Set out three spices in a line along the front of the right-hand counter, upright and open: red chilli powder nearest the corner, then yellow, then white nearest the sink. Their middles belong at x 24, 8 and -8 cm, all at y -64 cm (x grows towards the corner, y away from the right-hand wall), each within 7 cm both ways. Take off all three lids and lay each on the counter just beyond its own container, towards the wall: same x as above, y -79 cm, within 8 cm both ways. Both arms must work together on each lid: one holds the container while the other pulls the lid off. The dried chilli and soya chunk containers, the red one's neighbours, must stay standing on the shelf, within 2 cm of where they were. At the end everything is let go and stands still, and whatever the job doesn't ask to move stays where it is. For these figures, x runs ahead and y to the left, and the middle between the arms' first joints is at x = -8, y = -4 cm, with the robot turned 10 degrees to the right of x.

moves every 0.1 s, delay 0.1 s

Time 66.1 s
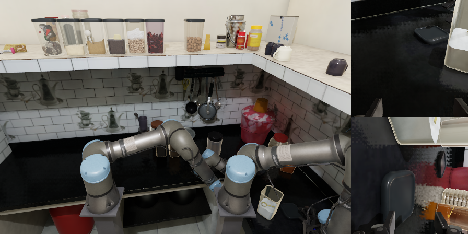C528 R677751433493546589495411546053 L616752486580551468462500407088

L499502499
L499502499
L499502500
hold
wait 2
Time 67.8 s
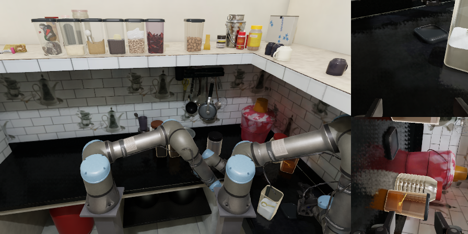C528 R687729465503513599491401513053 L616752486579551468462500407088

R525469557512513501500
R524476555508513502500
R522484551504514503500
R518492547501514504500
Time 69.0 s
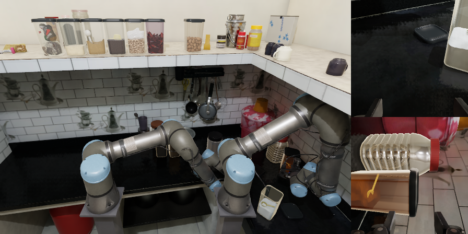C528 R700723508542513590506401512053 L616752486579551468462500407088

hold
hold
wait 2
R510504517
R527508551
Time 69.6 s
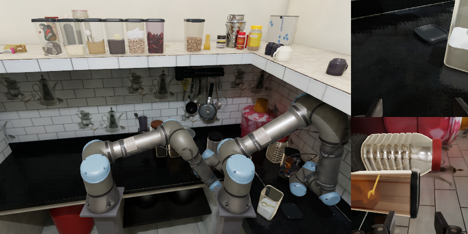C528 R701723509542514590506401513053 L616752486579551468462500407088

R531509567
R519506545
R504502513
hold
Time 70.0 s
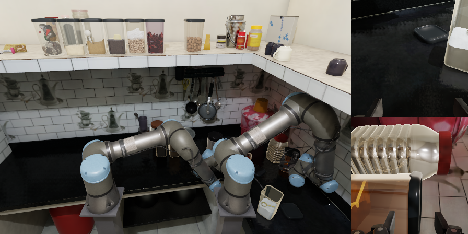C528 R709725527542514590505401513053 L616752486579551468462500407088

hold
hold
hold
R501501499500499500460
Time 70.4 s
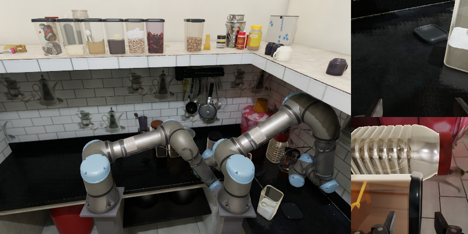C528 R709725527542514590506401513053 L616752486579551468462500407088

R500501499501499500460
R501501499501499500460
R499501500500500500464
R500501500500500500481
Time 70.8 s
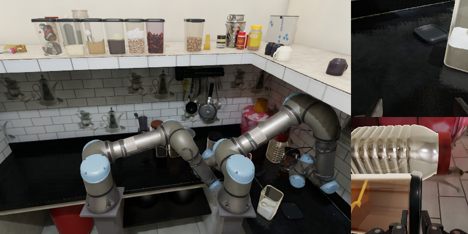C528 R709725526541513590506401512016 L616752486579551468462500407088

R500501500500500500488
R497495499500500500489
R494490498500500500489
R494484497500500500489
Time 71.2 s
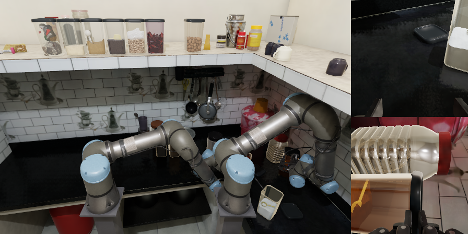C528 R708725526541513590506401512012 L616752486579551468462500407088

R496483496
R497488497
R499494499
hold
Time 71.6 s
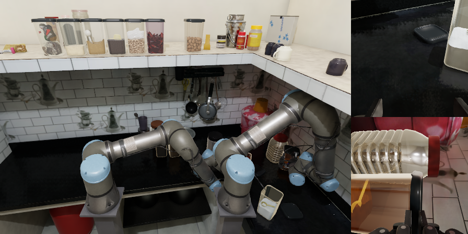C528 R706720525541513590506401512012 L616752486579551468462500407088

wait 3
R500498499500499499490
R497496497502497499490
R493494493504493499490
R488492488505489499490
R482492484506486498490
